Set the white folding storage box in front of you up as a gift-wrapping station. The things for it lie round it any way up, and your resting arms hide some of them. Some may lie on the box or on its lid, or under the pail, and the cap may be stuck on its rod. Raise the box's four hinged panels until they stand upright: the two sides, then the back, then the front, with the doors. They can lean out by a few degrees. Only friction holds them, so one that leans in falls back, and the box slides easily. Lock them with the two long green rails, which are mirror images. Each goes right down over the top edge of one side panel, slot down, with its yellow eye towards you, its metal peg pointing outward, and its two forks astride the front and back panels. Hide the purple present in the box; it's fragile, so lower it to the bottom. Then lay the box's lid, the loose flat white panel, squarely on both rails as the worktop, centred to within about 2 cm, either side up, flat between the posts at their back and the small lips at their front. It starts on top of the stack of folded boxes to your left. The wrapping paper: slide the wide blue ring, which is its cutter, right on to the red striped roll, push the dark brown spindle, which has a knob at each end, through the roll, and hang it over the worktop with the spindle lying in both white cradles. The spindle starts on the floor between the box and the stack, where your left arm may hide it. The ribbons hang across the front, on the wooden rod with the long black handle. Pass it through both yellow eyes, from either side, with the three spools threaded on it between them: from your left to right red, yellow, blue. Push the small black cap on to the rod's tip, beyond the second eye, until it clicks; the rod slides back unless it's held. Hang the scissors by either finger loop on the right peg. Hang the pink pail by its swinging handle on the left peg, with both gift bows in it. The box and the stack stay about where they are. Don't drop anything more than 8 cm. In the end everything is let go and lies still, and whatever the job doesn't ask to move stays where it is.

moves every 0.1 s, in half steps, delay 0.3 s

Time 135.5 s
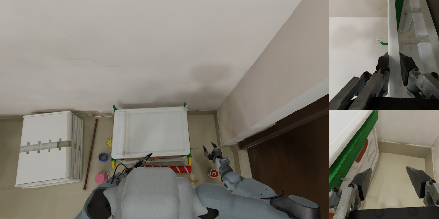C568 R578811311475557578595500530060e631692217 L485814294575498566502600500015e389760183

L501510497500500500521
L501506497500500500522
L501506497498500501518
L499510498496500501506
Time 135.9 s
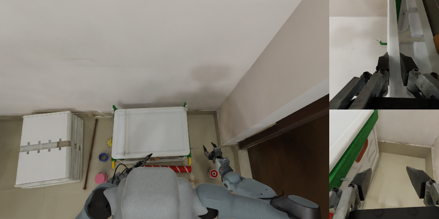C568 R578811311475557578595500530060e631692217 L485816294575498566502600500015e390761184

L499510498
L501510497
L501510497
L501510497
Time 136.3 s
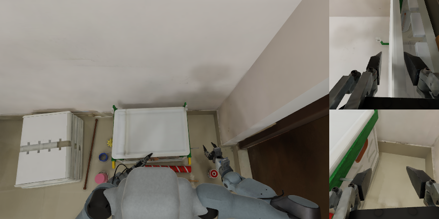C568 R578811311475557578595500530060e631692217 L485815294575497566503600501035e390761184

L499510498
L499510498
L499508498
L499508498
L499506498
L499506498
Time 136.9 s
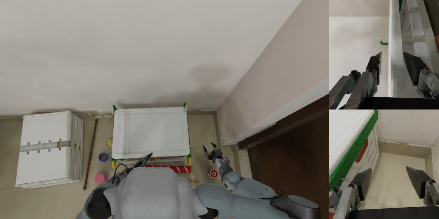C568 R578811311475557578595500530060e631692217 L485816294575498566503600501035e390761183

L500508496
L500508496
L499508498
L499506498
L499506498
L499508498
R509510478502492495507 L480506475
R516518453503484492507 L461504453
R525522452500488494505 L464508456
R517526459502486493500 L461512459496500501540
R505530457503480492500 L451514454494500502540
R506540448501480491500 L443520447493500505540
R507526467502488493500 L462516463494500502523
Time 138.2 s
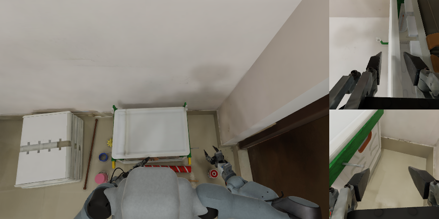C568 R580813304470556577592495539066e630691217 L479815287575497566503600500040e386755181

R495530476502488495500 L459528475487500505512
R481536477503482492500 L446538476481500507500
R477546472501480491500 L437544470479502508500
R487532482500488496500 L457534478485502506500
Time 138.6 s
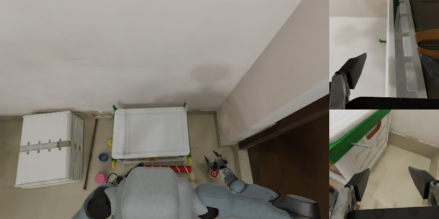C568 R580819296463556574586489551066e631693219 L470817279575500566502600497085e382747180

R483534483502488495500 L455534478485500506500
R473542480503482492500 L447540473481500507500
R464550479501480491500 L437548468478502508500e467462521
R480536486502486493500 L455534476485502506500e475474520
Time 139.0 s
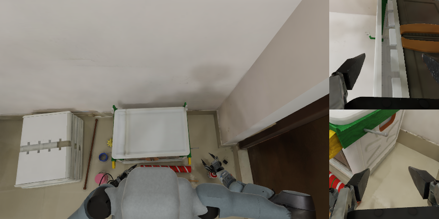C568 R576825293458557571579485559066e632698223 L461822276575509565499599487087e377740181

R478532487502486495500 L457534476485502506500
R474542482503482492500 L447538473481500507500
R466548479503480490500 L435544469480500510500
R479536484500488494500 L455534476485500506500
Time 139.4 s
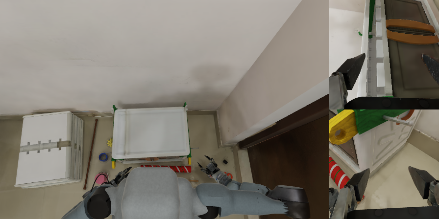C568 R569833289451557566569479569066e633706229 L451828271575520563495597475087e372734185

R480534486500486496500 L455534476485502506500
R472542483503482492500 L444538472481502507500
R467548480503480490500 L433546470478500508500
R477534485502486495500 L454534475485500506500
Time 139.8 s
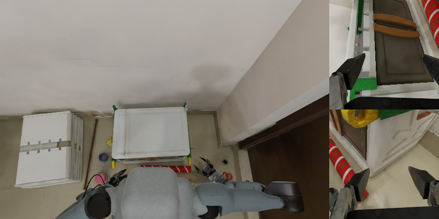C568 R563841286447559561559475576066e633713234 L441834266574529560492593464087e369729187

R480534486502486495500 L453532477485502506500
R473544480503482490500 L444538476479502508500
R464548479503480490500 L431544477478500510500
R476532488502486495500 L452530480485500506500
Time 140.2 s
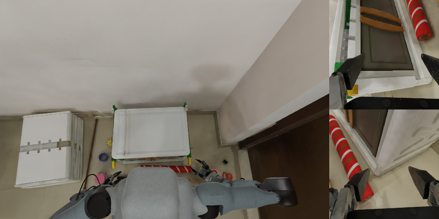C568 R557848283442560555548470582066e633720238 L431840262574538556489588454087e366725191

R477536485502486495500 L452532497482500509500e480486538
R471548479503480490500 L442538511477500513500e472480556
R462550478503478490500 L440538516475502514500
R465550481503478492500e486544509 L445536525475500514500
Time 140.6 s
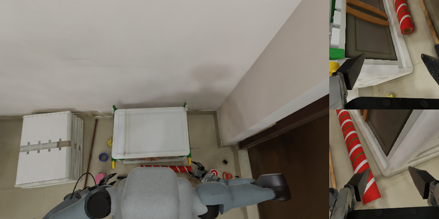C568 R551856280439562549536466587066e631727242 L421846259571548551485581443087e363723195

R464552477503478490500e484544508 L449532541477498513500
R467552480503478490500 L453528550480500514500e479488570
R479530489502486495500 L471518530488500509500e483488558
R485528493502490495500 L469520527486502509500
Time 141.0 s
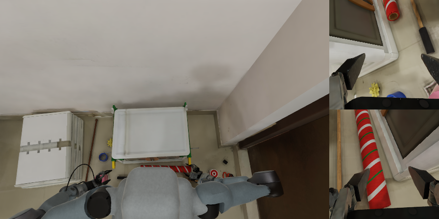C568 R543866275436565541520462591066e629735246 L410853264566562542479568430087e359719206

R480534486502486493500 L460530530477498513500
R470538482502482495500 L448526556478500515500
R483524489503490497500 L470514535488500509500
R499510498 L466518534489498511500
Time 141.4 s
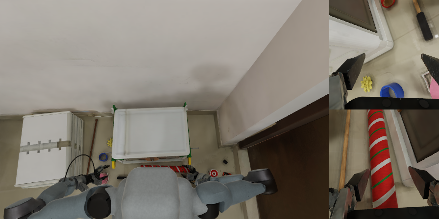C568 R538873273435567535508460591066e626741249 L404858271561572534475558422087e356719215

R504502499 L458528535478498515500
L455522556480498514500e504542511
L454522560479498519500
L454526549477498524500
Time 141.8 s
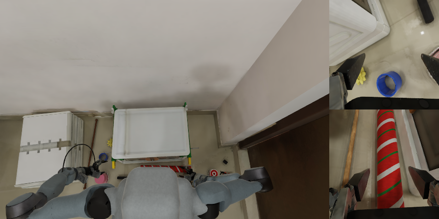C568 R534877271434568532502459591066e624745251 L397862279554580524472545415087e356722219

L471514541487498516500
L475512535489498515500
L471518524484498519500
L477512530487498516500
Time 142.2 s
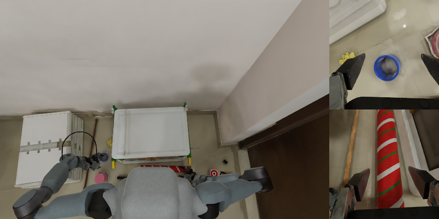C568 R534877271434568532502459591066e624745251 L389867289543590511468527409087e358732221

L483508522491498510500
L484510515491498510500
L483510511491500510500
L487508511493500509500
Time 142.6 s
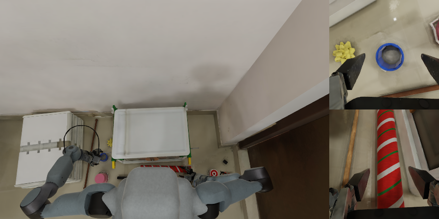C568 R535877271434568532502459591066e624745251 L385869294533594503466515407087e360740224

L485508510493498509500
L488508509493498509500
L486506508493500509500
L489506506492500507500
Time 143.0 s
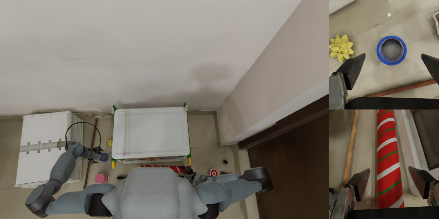C568 R535877271434568532502459591066e624745251 L382870297527596498466508406087e361745226

L493504503495498504500
L496502500
L493502494
L493502494
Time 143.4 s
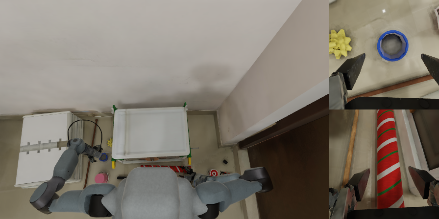C568 R535877271434568532502459591066e624745251 L381871299521597494466501406087e363749229

L493502494
L493502494
L496502495
L496502495
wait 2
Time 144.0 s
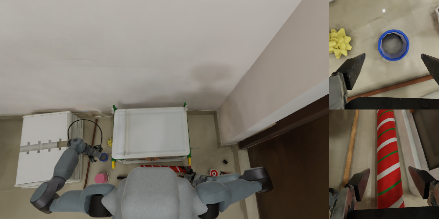C568 R535877271434568532502459591066e624745251 L381872299521598494467501406087e364750229

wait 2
R487514505 L503518497
R473526512 L507536495
R463528516 L511542496
R470524516 L508536499
R478522510 L504528500
R486514508 L505518502
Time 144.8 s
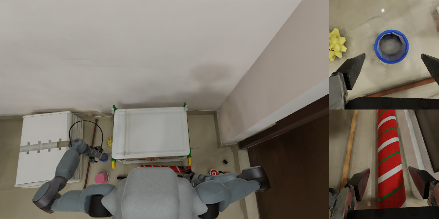C568 R533879272434568532501459591066e622748252 L381875298521598493467500406087e365752230

R488512507 L503514501
R488512507 L503514503
R483510506 L504514500
R487510505 L505514502
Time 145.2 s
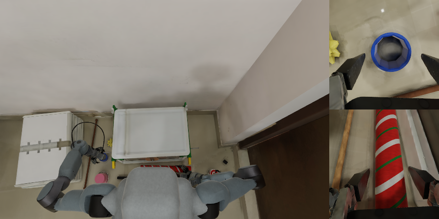C568 R528883274434568532502458591066e619753254 L382881297521598493467500406087e367756230

R487510505 L503514503
R487510505 L503514503
R489506504 L503508501
R494504502498500501460 L501504504500500500460
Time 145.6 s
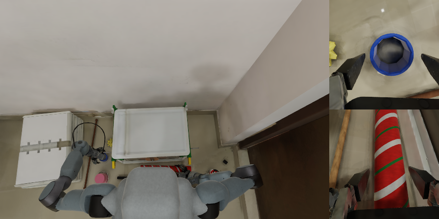C568 R526886275434568532502458591066e617755255 L382884297521598493467500406087e368758231

R496502501498500501460 L501500504500500500460
R496500501500500500460 L501500504500500500460
R494498502500500500460 L501500502500500500460
R494498502500500500460 L501500502500500500460
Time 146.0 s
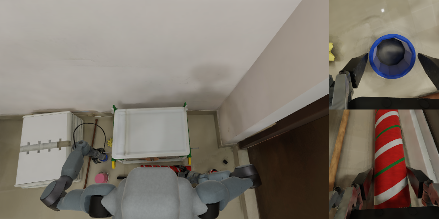C568 R525887276434568532502459591053e616756255 L383886297521598493467500406071e369759231

R496500501500500500460 L503500501502500499460
hold
R496500501
R496498501
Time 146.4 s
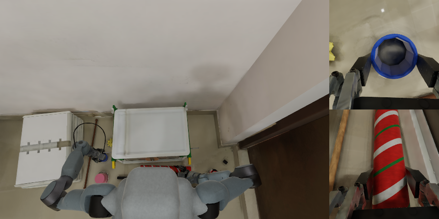C568 R525887276434568532502459591050e616756255 L383886297521598493467500406064e369759231

R496498501
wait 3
R500464500 L501468502
R501430497 L499434503
R506398493508502503490 L487416516505502485490
R506382483514502508490 L488416526510504470490
